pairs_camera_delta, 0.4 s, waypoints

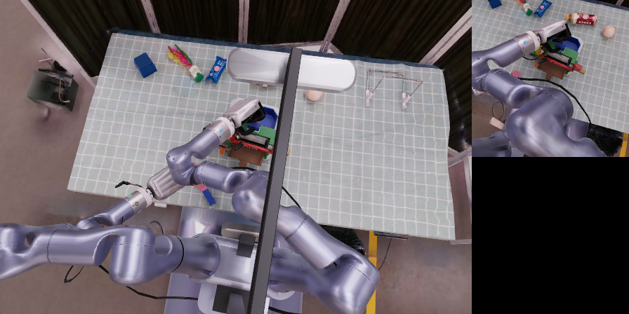R 55 -93 991, 22 36 91, 29 -91 30, 14, tips -26 96 106, -46 109 133, -41 79 80, -55 82 68, -71 77 58. L -210 97 1094, 0 29 96, 86 -49 15, 40, tips 11 98 126, 30 127 150, 33 77 94, 46 80 80, 63 78 73. Camera 1177, 0 -28 -96

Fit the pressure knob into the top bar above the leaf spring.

R: position x=+0 y=+1 z=+3 rotation rx=+0.0 ry=-2.0 rz=-6.7 grip=-14 thumb thumb_x=+0 thumb_y=+0 thumb_z=+0 middle middle_x=+0 middle_y=+0 middle_z=+0 | L: position x=+0 y=+0 z=+0 grip=+7 index index_x=+0 index_y=-1 index_z=+0 little little_x=+0 little_y=+0 little_z=+0
